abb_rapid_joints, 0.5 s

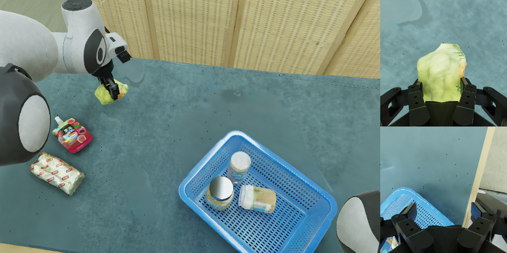R joints -16 -35 -12 -169 -10 135 14, 275 -386 188, 0 0 -100, -98 -20 0, 85. L joints 3 34 2 -102 -2 136 5, 657 304 87, 0 0 -100, -70 -72 0, 50. Camera 100 -41 857, 51 7 -86, 14 -99 0
T_ROB_R: MoveAbsJ [-16.1,-34.9,-12.1,-169.3,-9.7,134.7,14.4], vmax, fine, tool0;
T_ROB_R: g_MoveTo 85.0;
T_ROB_L: MoveAbsJ [3.0,34.4,2.1,-101.9,-1.5,136.3,4.8], vmax, fine, tool0;
T_ROB_L: g_MoveTo 50.0;

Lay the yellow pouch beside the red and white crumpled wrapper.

T_ROB_R: g_MoveTo 84.7;
T_ROB_L: MoveAbsJ [12.4,36.2,2.8,-100.9,-2.5,136.8,20.1], vmax, fine, tool0;
T_ROB_L: g_MoveTo 9.8;
